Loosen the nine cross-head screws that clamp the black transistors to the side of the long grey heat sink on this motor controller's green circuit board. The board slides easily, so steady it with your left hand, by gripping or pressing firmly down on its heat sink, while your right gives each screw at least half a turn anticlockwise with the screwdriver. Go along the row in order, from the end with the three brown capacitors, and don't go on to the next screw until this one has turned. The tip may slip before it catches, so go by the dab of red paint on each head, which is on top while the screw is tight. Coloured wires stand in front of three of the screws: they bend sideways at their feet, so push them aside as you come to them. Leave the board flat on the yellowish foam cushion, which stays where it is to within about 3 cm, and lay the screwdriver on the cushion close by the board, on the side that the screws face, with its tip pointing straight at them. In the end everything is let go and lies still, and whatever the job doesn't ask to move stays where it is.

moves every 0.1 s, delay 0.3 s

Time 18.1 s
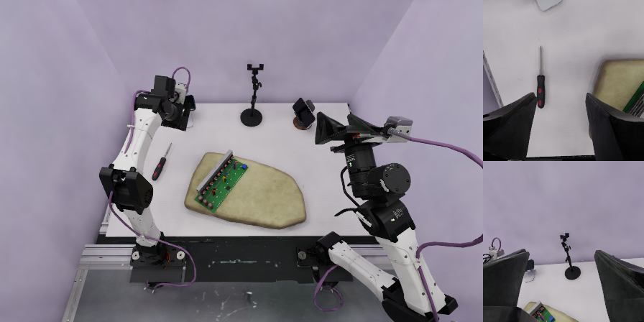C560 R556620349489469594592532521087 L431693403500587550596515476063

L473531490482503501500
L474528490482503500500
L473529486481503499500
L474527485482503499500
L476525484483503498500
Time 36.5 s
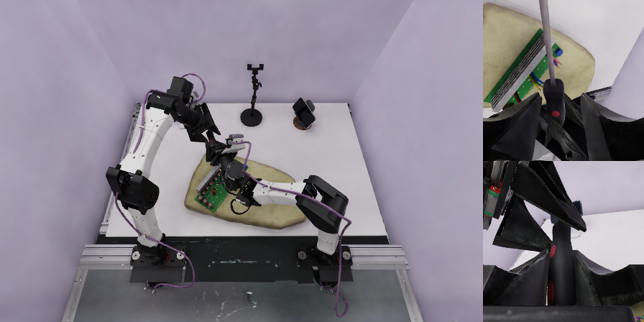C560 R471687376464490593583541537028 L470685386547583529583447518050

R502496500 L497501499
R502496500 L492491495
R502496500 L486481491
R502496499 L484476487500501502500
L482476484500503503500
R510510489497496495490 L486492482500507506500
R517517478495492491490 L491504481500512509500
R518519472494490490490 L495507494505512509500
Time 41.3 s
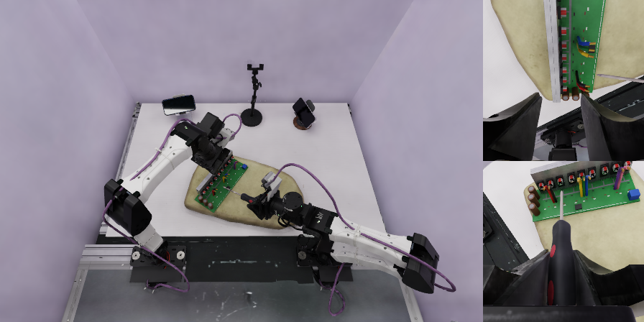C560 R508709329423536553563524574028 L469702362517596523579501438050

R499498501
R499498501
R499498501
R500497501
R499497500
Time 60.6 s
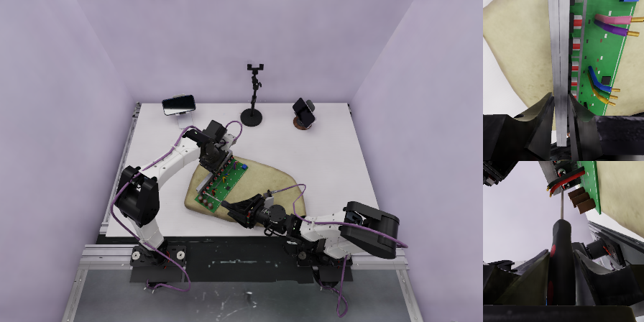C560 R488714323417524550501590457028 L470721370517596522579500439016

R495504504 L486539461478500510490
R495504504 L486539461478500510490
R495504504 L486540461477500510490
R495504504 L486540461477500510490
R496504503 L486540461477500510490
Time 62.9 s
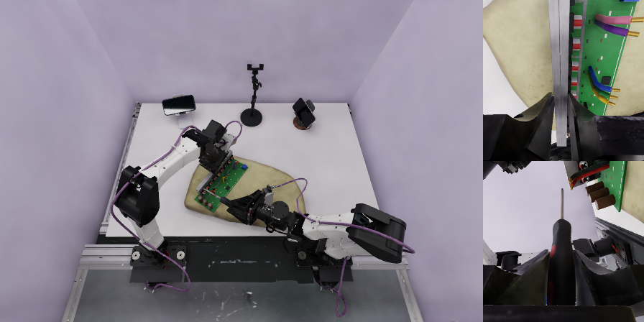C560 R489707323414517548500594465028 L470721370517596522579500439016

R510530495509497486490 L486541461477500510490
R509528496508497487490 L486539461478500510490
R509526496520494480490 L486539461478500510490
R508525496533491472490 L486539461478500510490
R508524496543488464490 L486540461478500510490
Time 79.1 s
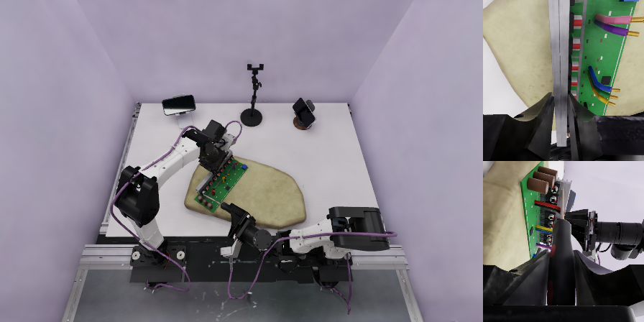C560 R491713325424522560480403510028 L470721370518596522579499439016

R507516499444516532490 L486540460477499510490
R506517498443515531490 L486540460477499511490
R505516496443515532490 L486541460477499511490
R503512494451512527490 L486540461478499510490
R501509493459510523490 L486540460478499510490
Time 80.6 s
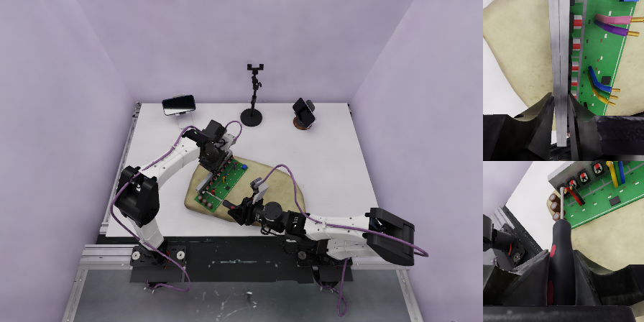C560 R491717323420530551555570545028 L470721370518596522579499439016

R499497498442515540490 L486539460478499510490
R499494502454513532490 L486540460478499510490
R498492503471508521490 L486540460477499510490
R499494502483505513490 L486541460477499511490
R499501503491502506490 L486541460477499511490
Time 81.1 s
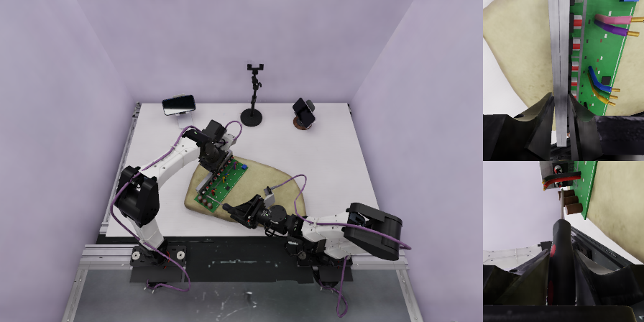C560 R489717321417526549513595471028 L470721370518596522579499439016

R498507502495501502490 L486539461478499510490
R498508503497501500490 L486539461478499510490
R497505504 L486539460478499510490
R496502504 L486540460477499510490
R495501505 L486540460477499511490
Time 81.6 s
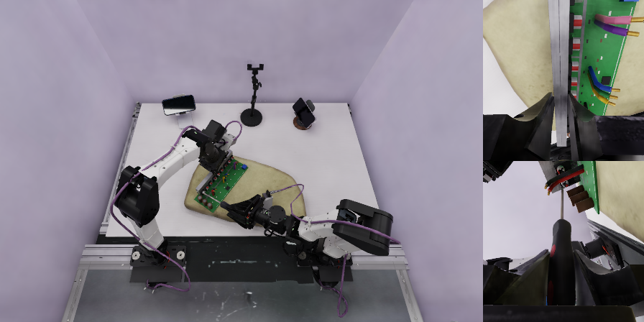C560 R488716322416524549501591458028 L470721370518596522579499439016

R500500500500500500490 L486541460477499511490
L486540460478499510490
L486540460478499510490
R502500500 L487539460478499510490
R503500499 L486541460477499511490
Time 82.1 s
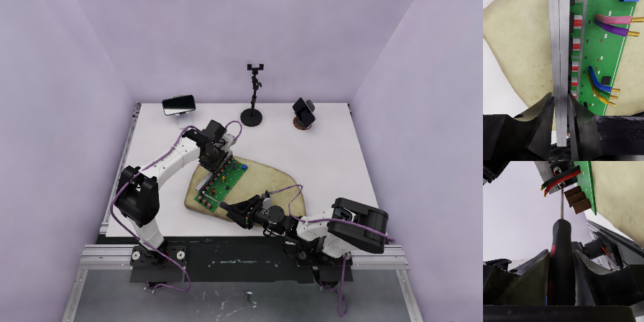C560 R487716322416523548501591458028 L470722370518596522579500438016

R503500499 L487541460477499511490
R505499497 L487540460477499510490
R507498496 L486539460478499510490
R507499496 L486539460478499510490
R510504498501500497490 L487539460478499510490
R511510498501500494490 L487541460477499511490
R514512497505499490490 L487541460477499511490
R516512496510498487490 L486540460477499510490
R515515497509498487490 L486540460478499510490
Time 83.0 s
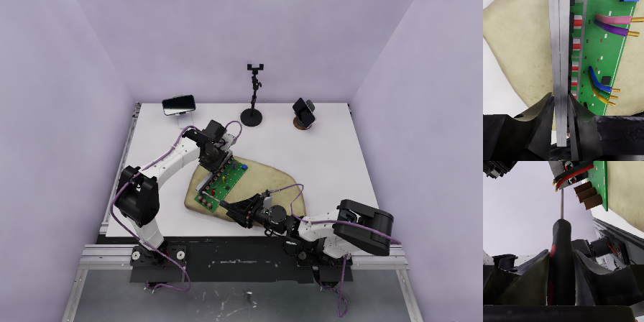C560 R488712322415519549498591460028 L470722370518596522579500438016

R515521499512497483490 L486539460478499510490
R515527499515495480490 L487540460478499510490
R513527498526492472490 L487541460477499511490
R511523497537489467490 L486541460477499511490
R508521496544487462490 L486540460477499510490
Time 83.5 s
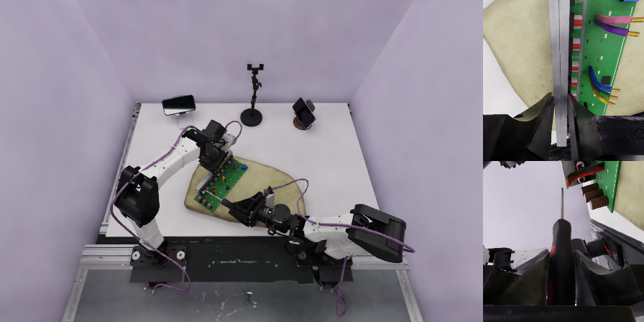C560 R490711322415519549506596472028 L470722370518596522579500438016

R505517498548486460490 L486539460478499510490
R505516499550485459490 L487539460478499510490
R507518499551486457490 L487540460477499510490
R508519499545488462490 L486541460477499511490
R508518501538491467490 L486540460477499510490
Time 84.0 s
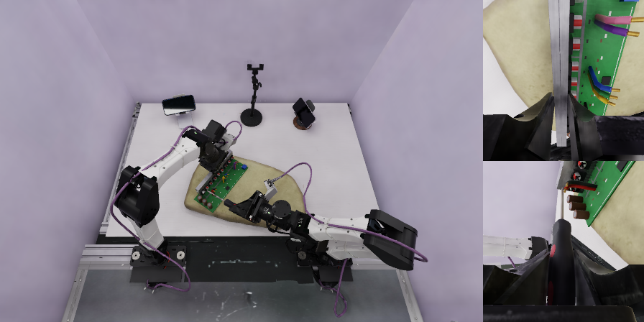C560 R492712323416525549539590521028 L470722370518596522579500438016

R509515503506500490490 L487539460478499510490
R508511504478509510490 L487539460478499510490
R506508503455515526490 L486540460477499510490
R506509500442518536490 L486540460477499510490
R504509497435518541490 L486540460477499510490
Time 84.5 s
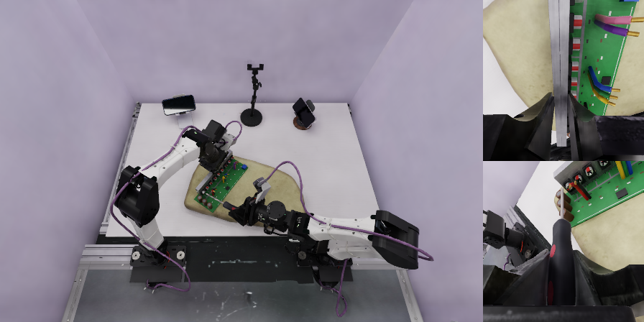C560 R492714322418530548554568550028 L470722370518596522579500438016

R502505495432518545490 L487539460478499510490
R500498499443515539490 L487540460478499510490
R499493503456513533490 L487540460477499510490
R498491504473508522490 L486541460477499511490
R499495504484505514490 L486540460477499510490
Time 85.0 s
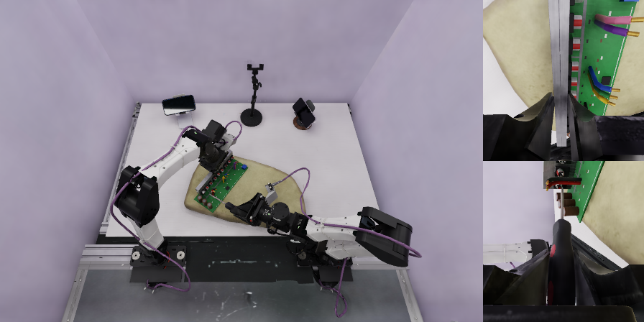C560 R492718322417528549521596480028 L470722370518596522579500438016

R500501503491503507490 L487539460478499510490
R500505503495502503490 L487539460478499510490
R499507503497501500490 L486540460478499510490
R499507503 L486540460477499510490
R498505504 L487540460477499511490
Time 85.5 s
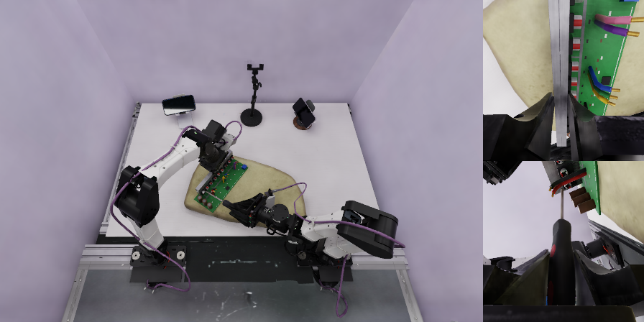C560 R490714323416522549500591458028 L470722370518596522579500438016

R496504505 L487541460477499511490
R495503506 L486540460477499510490
R495503505 L486540460477499510490
R496503505 L486540460478499510490
R500500500500500500490 L487539460478499510490
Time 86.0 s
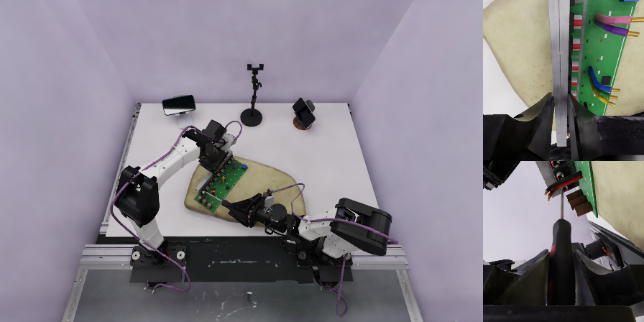C560 R489716324416523549500591458028 L470722370518596522579500438016

L487539460478499510490
R501500500 L487540460477499510490
R502500500 L487540460477499510490
R503500499 L487540460477499510490
R503500499 L487540460478499510490
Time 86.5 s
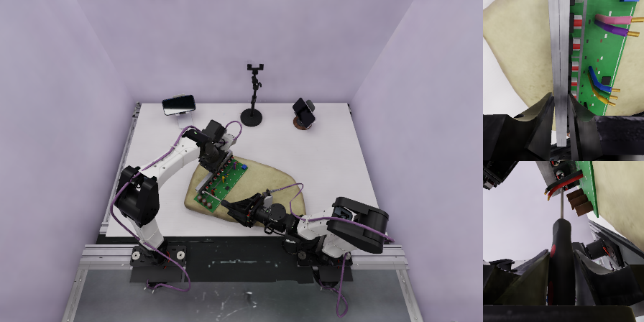C560 R488716324415522548500591458028 L470722370518596522578500438016

R505499498 L487539460478499510490
R508498497499499499490 L487539460478499510490
R508500497 L487540460477499510490
R509504497500499496490 L487541460477499510490
R510511498501499493490 L487540460477499510490
R512514497505498489490 L487539460478499510490
R514513496510497487490 L487539460478499510490
R513514495509497488490 L487540460478499510490
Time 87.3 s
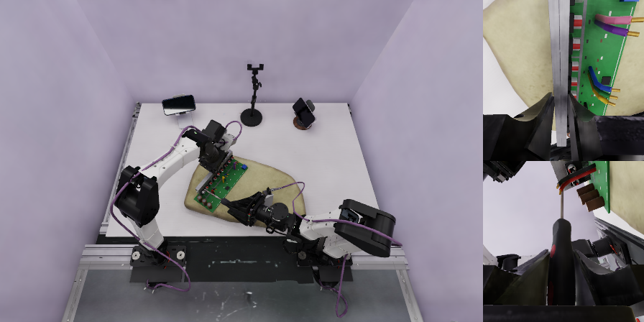C560 R489712324414519548497591459028 L470722370518596522578500438016

R509518493511496485490 L487540460477499510490
R507524492513495482490 L487541460477499510490
R506525492512496483490 L487540460477499510490
R505520494523493477490 L487540460477499510490
R505516496534490471490 L487539460478499510490
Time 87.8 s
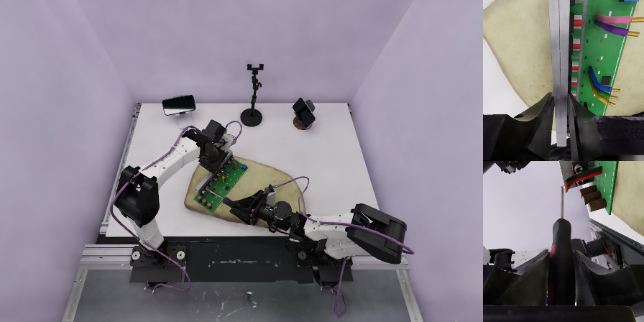C560 R491711323414520548506595470028 L470722370518596522578500438016

R504512496543487465490 L487539460478499510490
R503510497549485463490 L487539460478499510490
R505516497550485459490 L487540460477499510490
R508522499551486457490 L487540460477499510490
R509522500544489461490 L487540460477499510490
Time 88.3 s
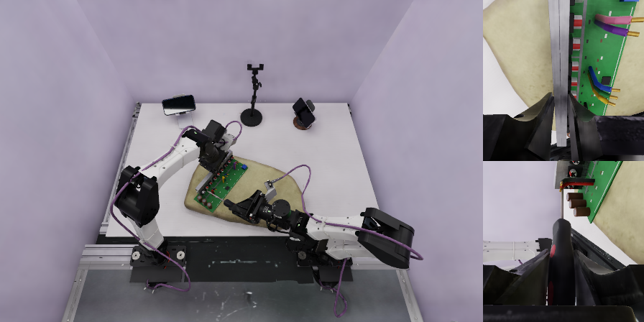C560 R491712323415524547532594509028 L470722370518596522578500438016

R509517502538491467490 L487539460478499510490
R509514503507500490490 L487539460478499510490
R508510504478509510490 L487539460478499510490
R507508503455515527490 L487540460477499510490
R506509500442518536490 L487540460477499510490
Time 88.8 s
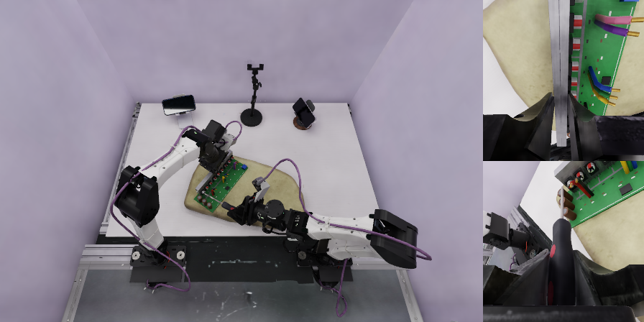C560 R491715322418532547555563554028 L470722370518596522578500438016

R504508496435518542490 L487540460477499510490
R501503495433518545490 L487539460478499510490
R499496498444516540490 L487539460478499510490
R498490503456514533490 L487539460478499510490
R497488504473509523490 L487540460477499510490
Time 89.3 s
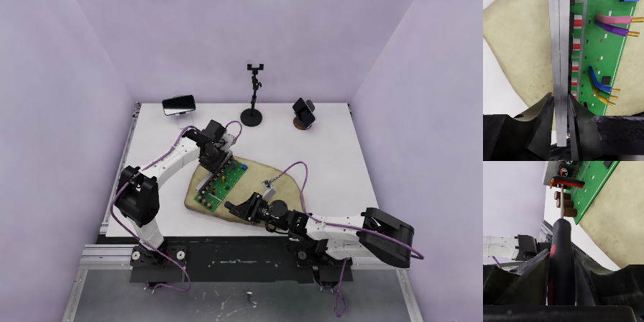C560 R492718322417530547531595494028 L470722370518596522578500438016

R499492504484505514490 L487541460477499510490
R500500503491503506490 L487541460477499511490
R500505503495502502490 L487540460478499510490
R498507502497501500490 L487539460478499510490
R497507503 L487539460478499510490
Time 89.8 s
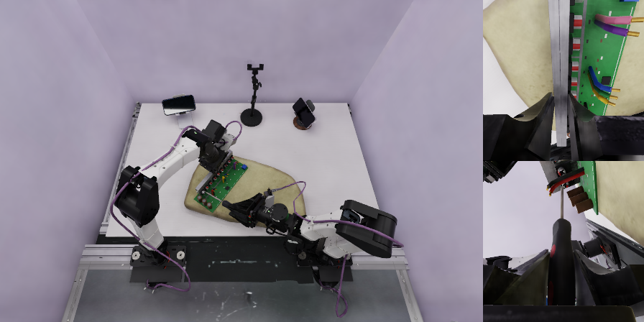C560 R490714323415522547501591459028 L470722370518596522578500438016

R496505503 L487540460477499510490
R495502504 L487540460477499510490
R495502505 L487540460477499510490
R495503505 L487539460478499510490
R500500500500500500490 L487539460478499510490
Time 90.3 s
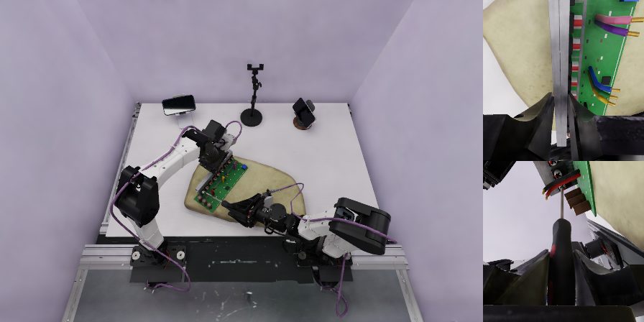C560 R488716324415523547501590457028 L470722370518596522578500438016

L487539460478498510490
L487540460477498510490
R502500500 L487541460477498510490
R503500500 L487540460477498510490
R503500500 L487539460477498510490
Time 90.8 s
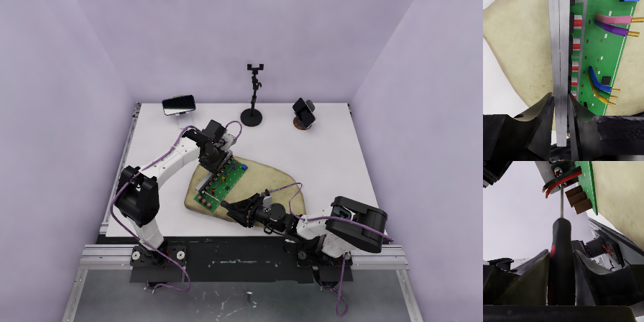C560 R488716323414522546500590457028 L470722370518596522578500438016

R506500499502499498490 L487539460478498510490
R509500498504497497490 L487539460478498510490
R509501499504497497490 L487539460478498510490
R511504497505497494490 L487540460477498510490
R512510493506497490490 L487541460477498510490
R514511491508496488490 L487540460477498510490
R514513493507497489490 L487540460477498510490
R511518492506497488490 L487539460477498510490
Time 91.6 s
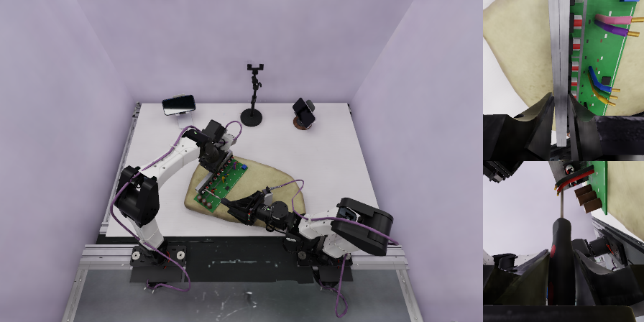C560 R489712324413519546500592462028 L470722370518596522578500438016

R508521491504498487490 L487539460478498510490
R505520489504498487490 L487539460478498510490
R504515489505498489490 L487539460478498510490
R502511489506498490490 L487540460477498510490
R501510492506499490490 L487541460477498510490
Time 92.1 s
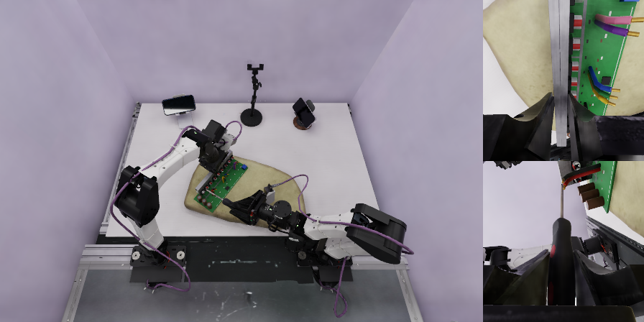C560 R491711323413520545507595470028 L470722370518596522578500438016

R500506495506500491490 L487540460477498510490
R498503496506500492490 L487539460478498510490
R496502496506500493490 L487539460478498510490
R496502495506500492490 L487540460477498510490
R496503495506500492490 L487541460477498510490
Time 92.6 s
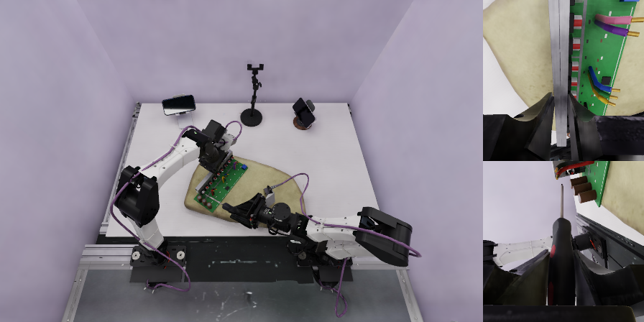C560 R490711319413524543514596476028 L470722370518596522578500438016

R497502496506501493490 L487540460477498510490
R497504500504501494490 L487539460478498510490
R497507503503502495490 L487539460478498510490
R496508505502502495490 L487539460477498510490
R495510506502502495490 L487540460477498510490
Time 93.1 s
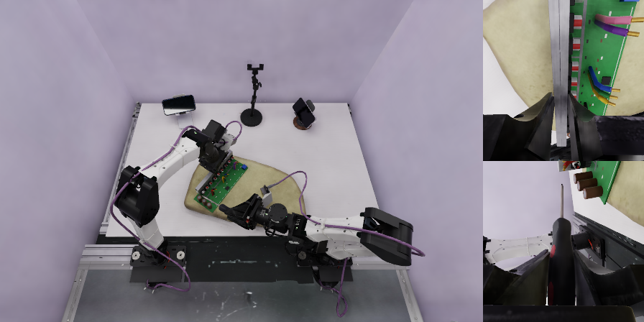C560 R487710317413525543518597481028 L470722370518596522578500438016

R494510506502501496490 L487540460477498510490
R494507506502501497490 L487539460477498510490
R494505507502501498490 L487539460478498510490
R493503507 L487539460478498510490
R492502507 L487540460477498510490
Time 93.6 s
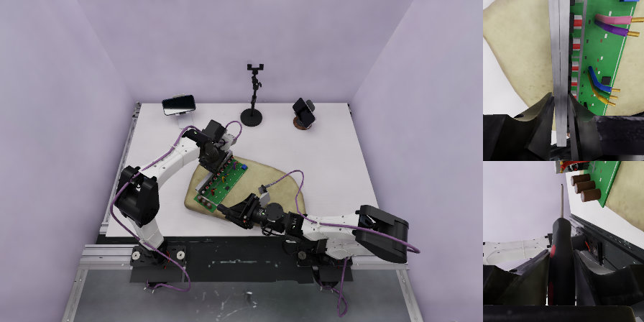C560 R485712318414527543521596482028 L470722370518596522578500438016

R493503507 L487540460477498510490
R494503508 L487540460477498510490
R495503509 L487539460478498510490
R495503509 L487539460478498510490
R494504509 L487539460478498510490
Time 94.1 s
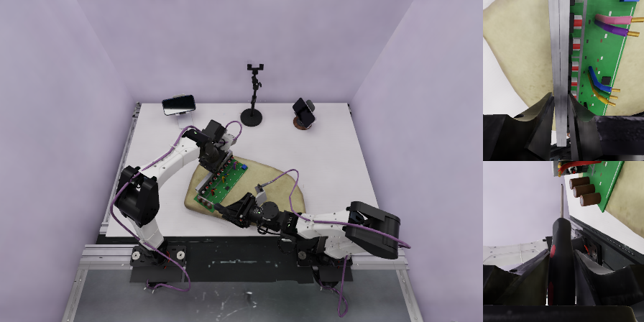C560 R482713320414527543521596482028 L470722370518596522578500438016

R496503506 L487540460477498510490
R499502506 L487541460477498510490
R503501507 L487540460477498510490
R504502508 L487539460478498510490
R504502507502503499490 L487539460478498510490
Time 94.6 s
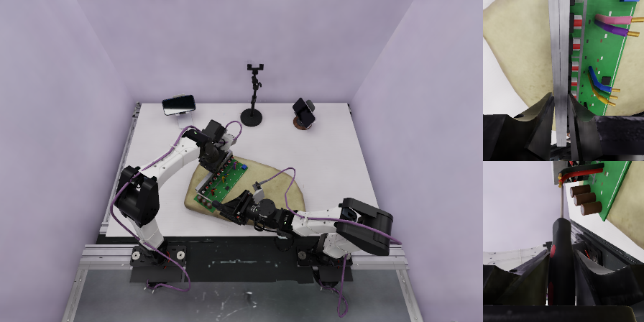C560 R481714322414527544521596482028 L470722370518596522578500438016

R504502506503506498490 L487540460477498510490
R505502507503509498490 L487541460477498510490
R506502510504512497490 L487540460477498510490
R507502512504514497490 L487539460478498510490
R508502513504515497490 L487539460478498510490
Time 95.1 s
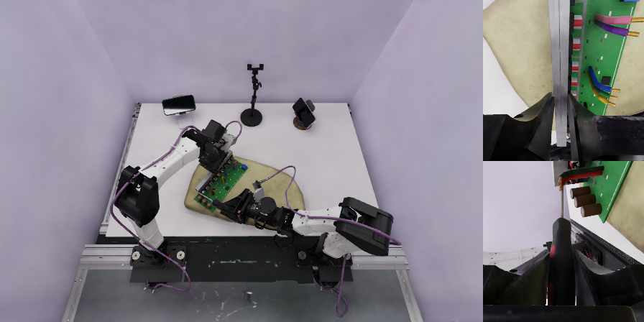C560 R481713323414527543521596482028 L470722370518596522578500438016

R508502515503516497490 L487540460477498510490
R509502516503516497490 L487540460477498510490
R509501517502515497490 L487540460477498510490
R510501517502513497490 L487539460478498510490
R509501516502511498490 L487539460478498510490
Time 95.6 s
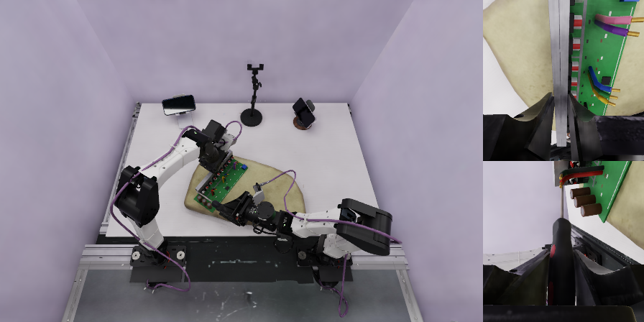C560 R480714322417527549521596483028 L470722370518596522578500438016

R510502516502511498490 L487539460477498510490
R510502516502511498490 L487540460477498510490
R509502515502510498490 L487540460477498510490
R508502514501509498490 L487539460477498510490
R507502510501507498490 L487539460478498510490
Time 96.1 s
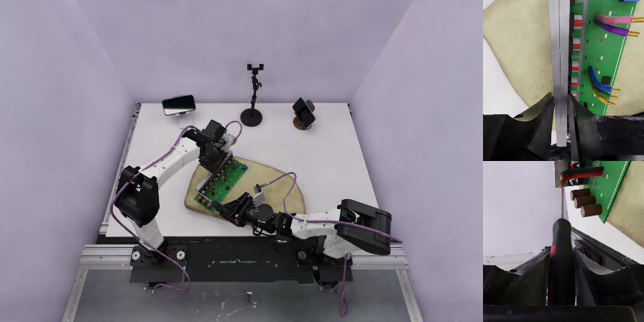C560 R480714322419527551521596484028 L470722370518596522578500438016

R505503507501505498490 L487539460478498510490
R503503504 L487540460477498510490
R501503501 L487540460477498510490
R500503499 L487540460477498510490
R499503497 L487539460478498510490
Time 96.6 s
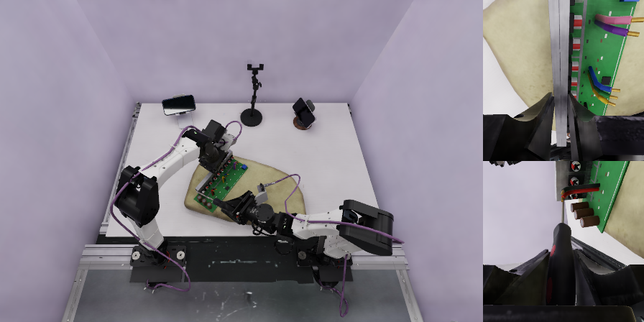C560 R482713325424527559521596484028 L470722370518596522578500438016

R499503497 L487539460478498510490
R499503497 L487539460477498510490
R499503497 L487540460477498510490
R499503497 L487540460477498510490
R499503497 L487539460477498510490
R499502497 L487539460478498510490
R499502497 L487539460478498510490
R499502497 L487540460477498510490
R499502497 L487540460477498510490
R499500498 L487540460477498510490
R498499498 L487539460478498510490
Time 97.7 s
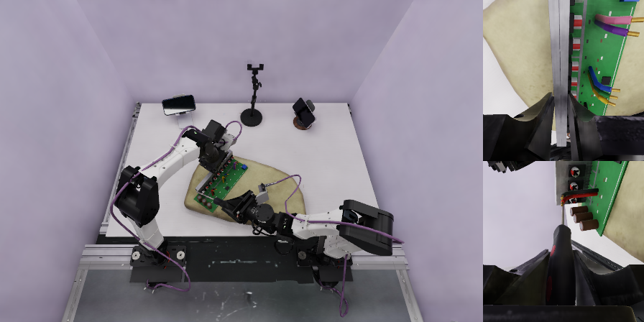C560 R482714326425527560522596483027 L470722370518596522578500438016

R498499498 L487539460478498510490
R498499495500500501490 L487539460478498510490
R498500493501502502490 L487540460477498510490
R498500490501504502490 L487541460477498510490
R499501490502506502490 L487540460477498510490
R499501490502507502490 L487539460478498510490
R501501493502508502490 L487539460478498510490
